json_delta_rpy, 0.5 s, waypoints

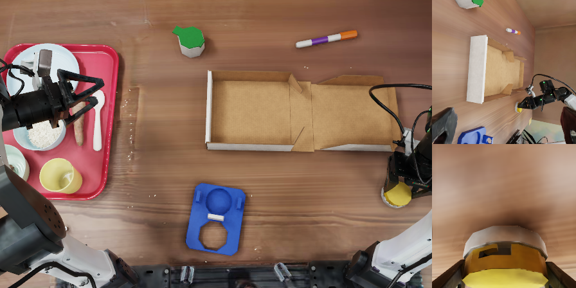R 187 -378 28, -40 11 -91, -28 -96 1, 56. L 360 280 225, 41 -82 -40, 5 -41 91, 77. Camera 45 44 905, 29 0 -96, -2 -100 -1

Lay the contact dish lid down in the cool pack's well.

{"right": {"position": {"x": 19.5, "y": 66.8, "z": 75.5}, "rotation": {"roll": 0.6, "pitch": -14.3, "yaw": 6.4}, "grip": 0.15}, "left": {"position": {"x": 0.1, "y": -0.1, "z": 0.0}}}
